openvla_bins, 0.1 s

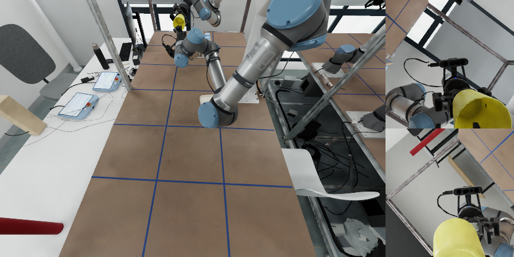R -80 -709 984, -4 82 -58, 65 46 60, 62. L -65 -624 960, -1 -86 51, -58 -40 -70, 42. Camera 914, -1 -58 -82

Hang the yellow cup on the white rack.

128 128 129 128 128 128 116 128 129 128 128 128 128 122
